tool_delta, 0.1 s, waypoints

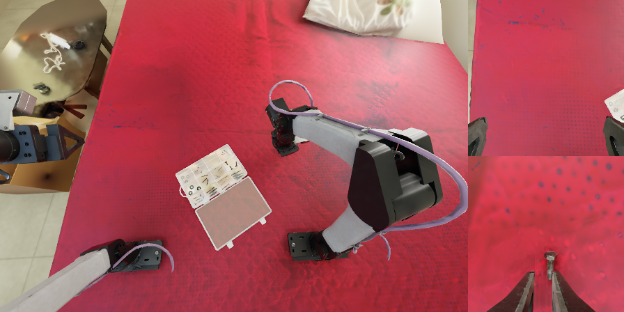R 200 605 254, 22 97 11, 33 3 -94, 13. L -400 331 149, -4 89 46, 100 0 7, 90. Camera 633, 0 94 34, 100 0 0

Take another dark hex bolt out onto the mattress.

R502502472510498493499
